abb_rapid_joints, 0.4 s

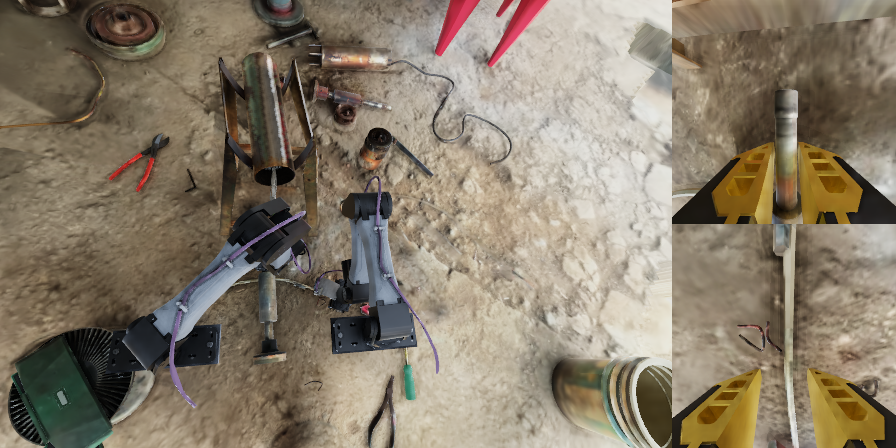R joints 4 180 30 64 -11 -67, 120 -191 23, 6 19 -98, 94 -33 0, 43. L joints -48 164 65 14 -24 -47, 262 44 32, 35 21 -91, 5 -98 -21, 19. Camera 18 -3 1025, 34 -19 -92, -6 -98 18
T_ROB_R: MoveAbsJ [3.5,179.6,30.0,63.9,-10.6,-66.6], vmax, fine, tool0;
T_ROB_R: g_MoveTo 42.5;
T_ROB_L: MoveAbsJ [-47.5,163.6,64.6,14.0,-23.6,-47.0], vmax, fine, tool0;
T_ROB_L: g_MoveTo 18.7;

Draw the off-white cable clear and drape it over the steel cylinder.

T_ROB_R: MoveAbsJ [3.6,180.7,31.9,63.2,-10.7,-65.7], vmax, fine, tool0;
T_ROB_R: g_MoveTo 41.7;
T_ROB_L: MoveAbsJ [-47.5,159.3,62.3,16.8,-26.7,-46.6], vmax, fine, tool0;
T_ROB_L: g_MoveTo 0.0;
